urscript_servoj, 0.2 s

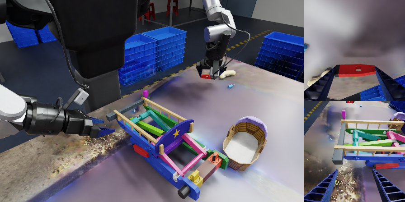R joints -40 -88 73 -112 20 -33 -40, 267 -147 98, 8 86 -50, 98 2 19, 78. L joints -62 95 -90 -102 82 63 110, 232 501 44, -16 21 -96, -76 -65 -2, 86. Camera 720 -321 550, -61 51 -60, 64 77 0
servoj([-0.7054, -1.5333, 1.2716, -1.9474, 0.3468, -0.5808, -0.6904]) # right
rq_move(62) # right
servoj([-1.0815, 1.6601, -1.5696, -1.7882, 1.4385, 1.0971, 1.9236]) # left
rq_move(43) # left

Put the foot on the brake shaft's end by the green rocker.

servoj([-0.7837, -1.3629, 1.2586, -1.6965, 0.3757, -0.6509, -0.6928]) # right
rq_move(0) # right
servoj([-1.1460, 1.6361, -1.5257, -1.8772, 1.4312, 1.1657, 1.7216]) # left
rq_move(143) # left
